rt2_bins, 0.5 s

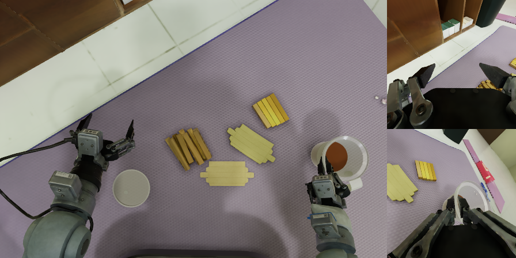R 318 -347 146, 76 -23 -61, 21 -81 56, 9. L 422 208 230, 80 -12 -58, -15 -99 0, 101. Camera 346 11 879, 7 0 -100, 0 -100 0

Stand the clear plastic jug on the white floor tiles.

0 178 119 128 130 132 150 255 128 128 128 128 128 128 0
